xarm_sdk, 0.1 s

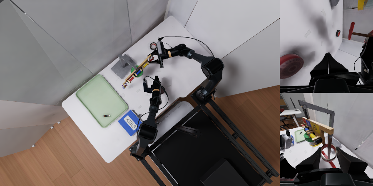R 429 -163 196, 49 79 -37, 85 -53 0, 44. L 298 -124 107, 53 -60 -60, 54 -32 78, 0. Camera 179 144 1284, 10 -9 -99, -65 -76 0
right.set_servo_cartesian([428.8, -163.3, 196.2, -179.5, -68.1, 57.8])
right.set_gripper_position(375)
left.set_servo_cartesian([298.2, -124.3, 107.2, 127.6, 8.9, 48.1])
left.set_gripper_position(0)

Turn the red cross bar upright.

right.set_servo_cartesian([431.8, -166.2, 193.1, -179.4, -67.5, 57.7])
right.set_gripper_position(0)
left.set_servo_cartesian([320.8, -139.4, 123.6, 120.2, 14.2, 57.2])
